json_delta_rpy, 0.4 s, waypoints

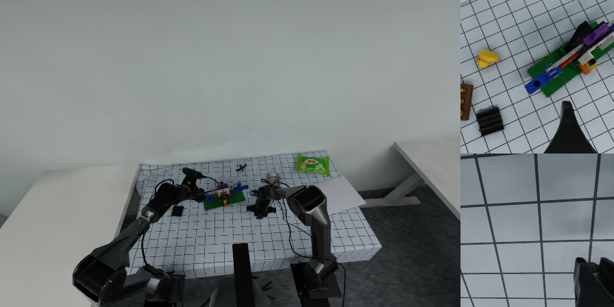R 269 -133 45, -8 8 -99, -10 -99 -7, 12. L 303 148 271, 48 -25 -84, -45 -89 1, 39. Camera -113 7 984, 66 -1 -75, -5 -100 -3

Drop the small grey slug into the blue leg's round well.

{"right": {"position": {"x": -44.1, "y": 91.2, "z": -0.8}, "rotation": {"roll": 5.7, "pitch": -17.8, "yaw": 19.5}, "grip": 0.00}, "left": {"position": {"x": 0.2, "y": -0.3, "z": 0.1}, "rotation": {"roll": 0.0, "pitch": -0.1, "yaw": 0.0}}}
